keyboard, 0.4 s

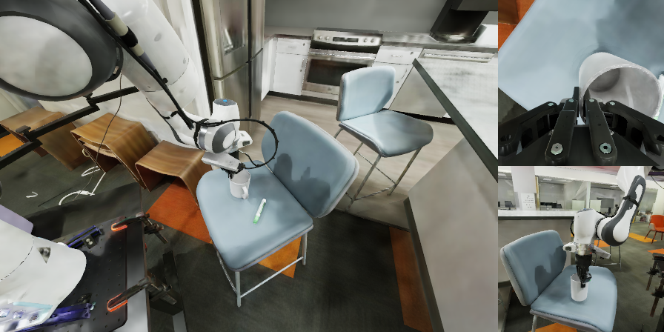R -88 605 540, -3 100 0, 93 3 -36, 7. Camera 726, -1 71 70, 100 1 0

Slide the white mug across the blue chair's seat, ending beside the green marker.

> a12 f14 s6 x7
